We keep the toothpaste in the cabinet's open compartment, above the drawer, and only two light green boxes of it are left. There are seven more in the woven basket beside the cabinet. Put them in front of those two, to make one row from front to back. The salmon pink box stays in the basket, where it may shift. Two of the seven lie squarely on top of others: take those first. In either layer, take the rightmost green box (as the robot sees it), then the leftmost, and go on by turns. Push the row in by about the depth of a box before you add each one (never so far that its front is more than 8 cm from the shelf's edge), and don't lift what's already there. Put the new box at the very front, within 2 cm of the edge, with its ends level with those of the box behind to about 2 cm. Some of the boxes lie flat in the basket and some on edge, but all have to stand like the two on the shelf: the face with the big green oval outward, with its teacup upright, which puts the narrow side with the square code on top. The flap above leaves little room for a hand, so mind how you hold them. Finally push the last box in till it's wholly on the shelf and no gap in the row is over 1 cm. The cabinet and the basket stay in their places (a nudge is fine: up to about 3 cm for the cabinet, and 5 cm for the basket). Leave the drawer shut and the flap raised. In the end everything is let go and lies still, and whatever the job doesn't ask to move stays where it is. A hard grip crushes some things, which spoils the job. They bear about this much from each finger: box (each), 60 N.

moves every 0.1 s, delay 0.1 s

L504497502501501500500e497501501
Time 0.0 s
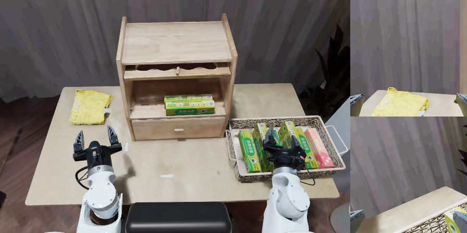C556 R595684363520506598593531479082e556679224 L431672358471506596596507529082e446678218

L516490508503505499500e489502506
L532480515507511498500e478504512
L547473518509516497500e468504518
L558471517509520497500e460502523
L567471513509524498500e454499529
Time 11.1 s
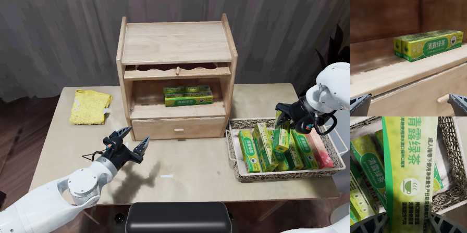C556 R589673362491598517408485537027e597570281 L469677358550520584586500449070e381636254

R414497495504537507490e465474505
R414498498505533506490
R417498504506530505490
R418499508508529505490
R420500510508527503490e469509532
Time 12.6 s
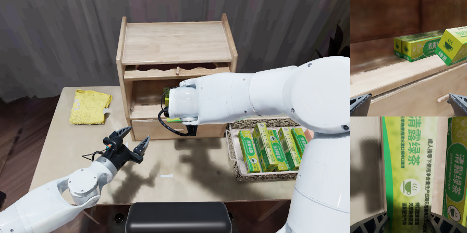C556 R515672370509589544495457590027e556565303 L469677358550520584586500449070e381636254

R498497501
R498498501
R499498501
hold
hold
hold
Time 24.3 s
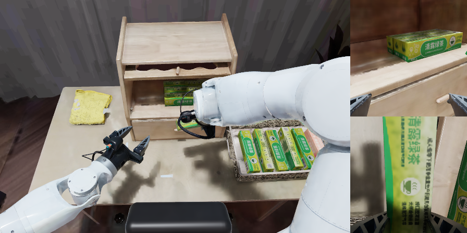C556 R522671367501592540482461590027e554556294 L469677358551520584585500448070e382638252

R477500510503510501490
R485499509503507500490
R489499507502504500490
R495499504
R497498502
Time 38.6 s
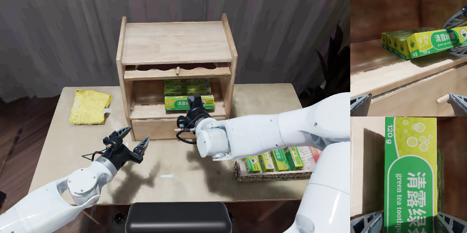C556 R511678390472544585498411545042e582597311 L469677358551520584586500448070e382638252

R499504501
R499502500
R499502499
R499502499
R499502499
R499502499
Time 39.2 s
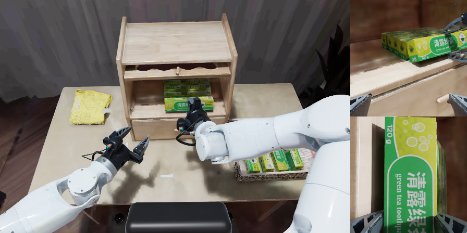C556 R511680390472541587498409542042e581600312 L469677358551520584586500448070e382638252

R500502499
R500502499
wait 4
R500500499500500500514
R500500499500500500511
R500499499500500500507
hold
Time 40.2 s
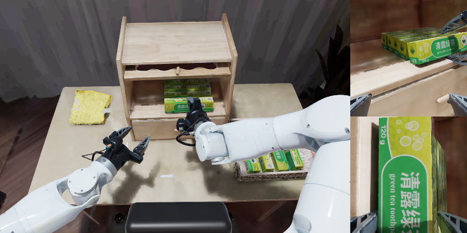C556 R511680390471541587498409542051e581600312 L469677358551520584586500448070e382638252

R501499490
R501498481
R503498472
R504498466
R505497465498500499500 L501500501
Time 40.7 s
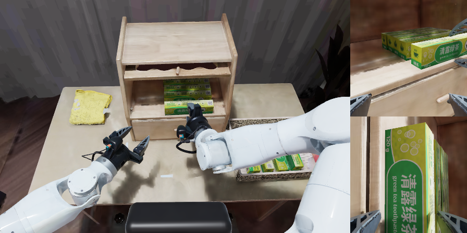C556 R511680381471541587498409542051e584600310 L469677358551520584586500448070e382639252

R506496467496500500500
R516495478488502500500e521483482 L512501504500496500500
R526497486480503498500 L522502507500492500500
R539491493475512500500 L541501510500487499500
R549490494471520500500 L552501514500483500500
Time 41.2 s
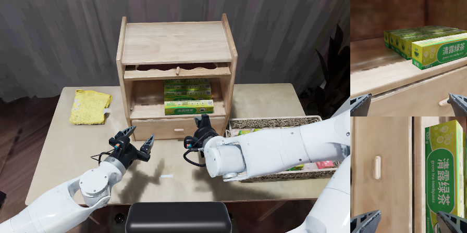C556 R520683367476564573499424565052e592593303 L474679361541521589591501458070e389649254

R552488497471530504505 L560501514500482499500
R555488501471540507505 L558503516501482499500
R554495503472543512500 L557505515500482499500
R554500508475545516500 L555507516499482500500
R558519507481546517500e510511493 L544506513500486500500
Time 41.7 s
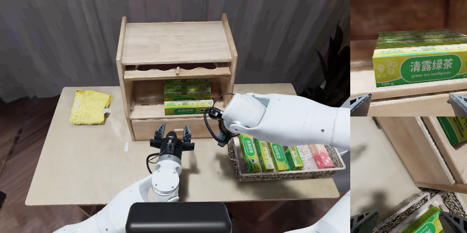C556 R546683361497595532556475579056e600588294 L502680369509520598600499491070e427678266

R559533507487546515500e510514495 L532505509500490501500
R557542503493543508500 L515504505500494501500
R550544503498540503500 L507500502
R533544499499529501500
R523542498499519499500 L501498501
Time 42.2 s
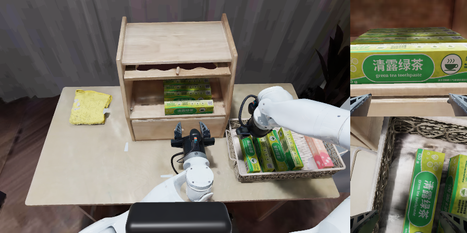C556 R571701364495598520598501519056e603596292 L513682372496521598600500504070e448680270

R511529499499509499500 L501498501
R505517499 L501498501
R501505501
hold
R501498502
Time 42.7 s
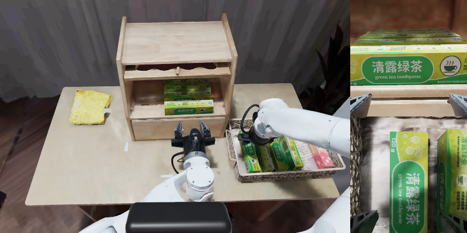C556 R575712363498598519600500507056e602601295 L513682372496520598600500504070e448680271

R501498502
R501498502
R501498502
R501499502
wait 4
R500503499
R499506499
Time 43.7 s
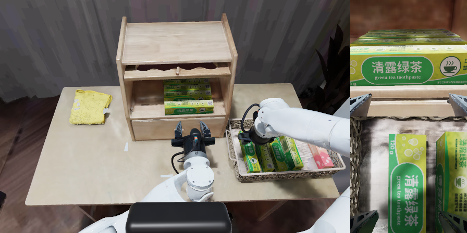C556 R576712363499598519600500507056e602601295 L513682372496520598600500504070e448680271

R499508498
R500508498
R500508498
R500506498
R500507498
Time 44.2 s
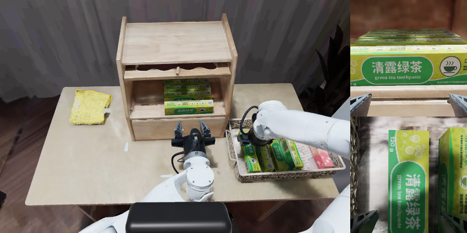C556 R575715363499598519600500507056e602602296 L513682372496520598600500504070e448680271

R500508499
R500509499
R501509499
R501509499
R500509499
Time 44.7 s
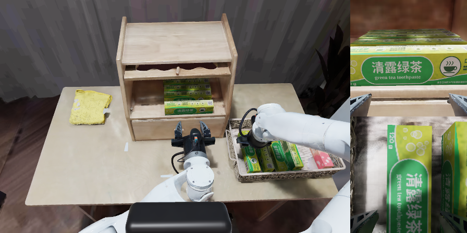C556 R575718363499598519600500507056e601604297 L513682372496520598600500504070e448680271

R500509499
R500509499
R500509499
R500508499
R500506499500500500472
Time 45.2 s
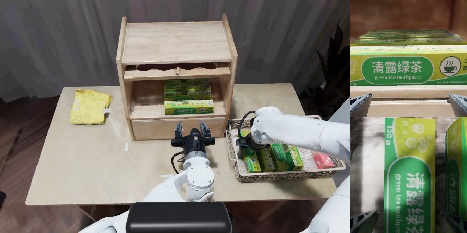C556 R575722363499598519600500507056e600605298 L513682372496520598600500504070e448680271

R500504500500500500472
R500502500500500500485
R501502499500501500489
R501502499500501500489
R501502499500500500489
R501502498
R501502498
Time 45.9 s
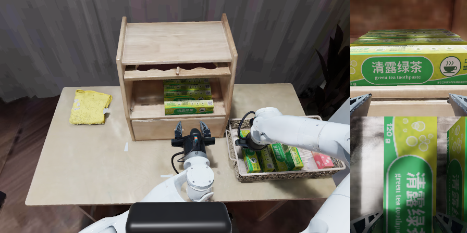C556 R575722363499598520600500507040e600606299 L513682372496520598600500504070e448680271

R501502498
R501502498
R501502498
R501497498 L500500503
R501493498 L499500506
R500472499 L498500517
R499453501 L498501527
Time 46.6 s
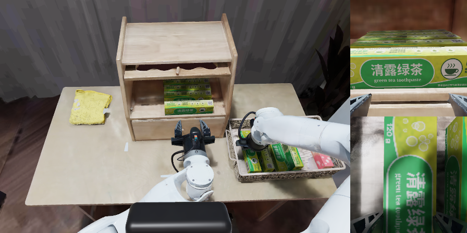C556 R576720362499598519600500507040e601604297 L513682374496520598600500504070e448680272

R498439498 L497500533
R498433490 L496501535
R496431481501498501490e524486459 L496501535
R493431475501497500490e523492456 L496501534
R485437476502493500490 L497501525
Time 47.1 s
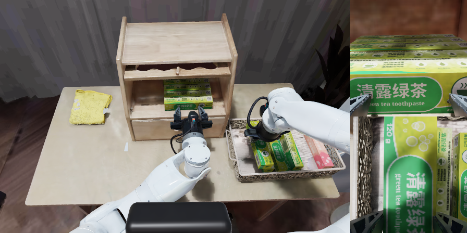C556 R576691354500599517600498508040e609595284 L513682391497520598600500504070e451676280

R481442480503489499490 L496501518
R477462489503485497490 L498501508
R473480498503481495490 L498501502
R467492500502478494490 L500501481
R464497500503476494490 L501501462
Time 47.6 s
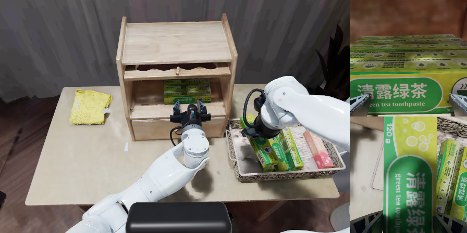C556 R565671348501598521594492532040e611590276 L512681395496520598600500504070e451675283

R463500498503474494490 L498501443499504500500
R462500497503474494490e484485518 L491499433499506500500
R462500499504475494490e482483517 L469496444500513499500
R463499500505475494490 L452493458500521499500
R463499505506475495490 L435490472501522500500
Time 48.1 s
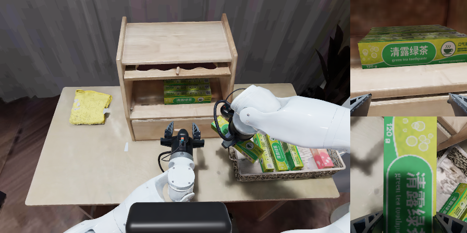C556 R547671348501596528569479569040e604585286 L503682369510521597599500490070e430676267

R462500508505474496490 L437487477501524499500
R462500515505475497490e478490519 L438489481501522500500
R463500521506476497490e474486518 L441490482501520500500
R466499524507477497490 L461495488500513501500
R467499524507477498490 L477499495500506502500
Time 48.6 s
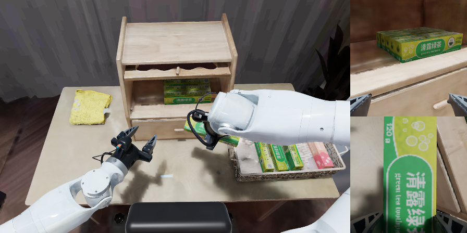C556 R527671356492592537529466590040e594580295 L473678359547520586588500452070e386646253

R470500524506480499490 L492501497499503500500
R474500524505483499490e474487511 L496502499
R481500524504487499490e477489509
R488498523504490499490
R493498517502495500490
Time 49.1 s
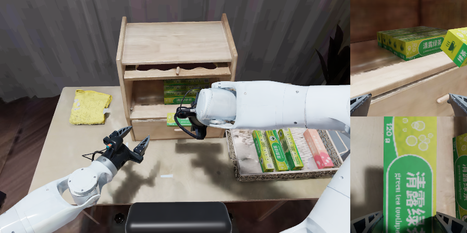C556 R514671367480589541499458591040e583576301 L469677358551520584586500448070e382639252

R496500510501498500490
R498499506
R499499503
hold
hold
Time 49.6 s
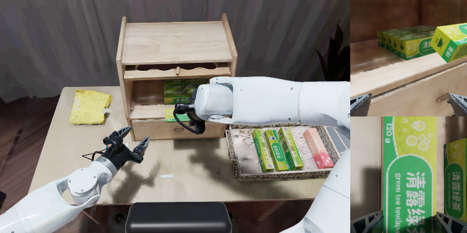C556 R512671371479588542496456590040e581576302 L469678358550521584586500448070e382639252

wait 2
R499500502502499500490
R499500504503499500490
R499503510510500501490
R499504517517500501490
R500510517519500501490
R499512519521500501490
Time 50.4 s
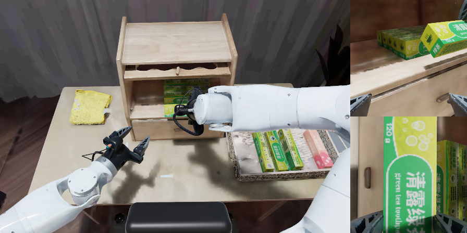C556 R511671378478578558496439579040e582580304 L469678358550521584586500448070e382639252

R500516517521500501490
R499517516522500501490e501540515
R500519514520500501490e499541515
R500519512517500502490
R500513508511500501490
